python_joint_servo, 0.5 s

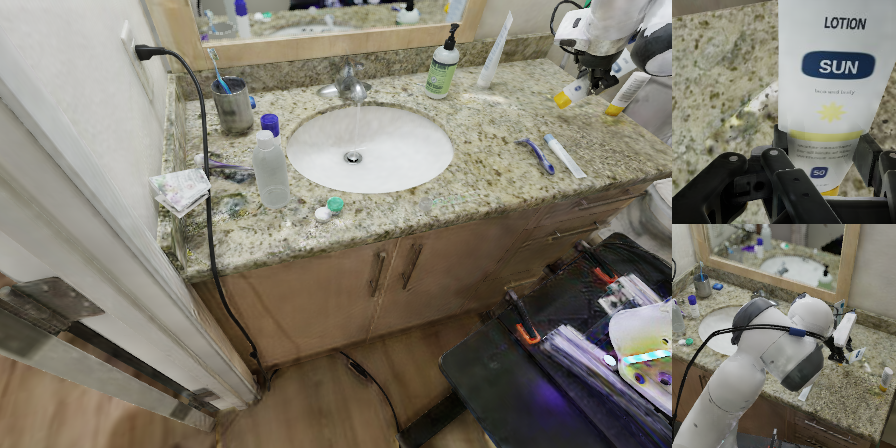R joints 80 -27 -108 -131 -87 130 -39, 471 -366 105, 10 -61 -79, -92 25 -31, 46. Camera 144 570 509, 51 -34 -79, -52 -86 3
arm.servo_j([1.400, -0.463, -1.888, -2.282, -1.515, 2.271, -0.673])
arm.gripper.move(0.046)

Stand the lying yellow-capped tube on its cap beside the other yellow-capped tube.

arm.servo_j([1.334, -0.217, -1.877, -2.454, -1.834, 2.243, -0.674])
arm.gripper.move(0.006)
